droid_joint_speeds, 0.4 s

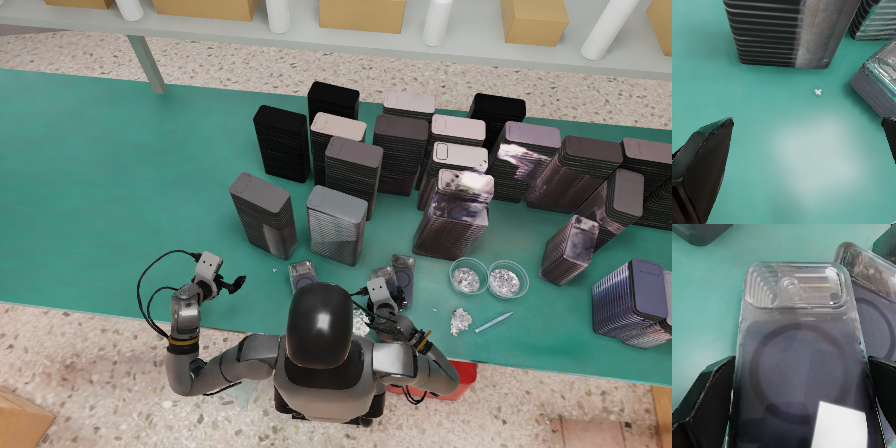R joints -3 -42 28 -45 56 58 -55, 246 -147 54, 76 -7 -65, 21 -91 35, 74. L joints 18 59 56 -32 -46 72 -46, 228 275 166, 72 -33 -61, -36 -93 7, 82. Camera -180 -28 1171, 50 3 -87, 7 -100 1

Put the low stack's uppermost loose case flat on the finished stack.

[-0.10, 0.07, -0.21, -0.15, 0.41, 0.29, -0.28, 0.24, 0.00, 0.00, 0.00, 0.00, 0.00, 0.00, 0.00, 0.00]
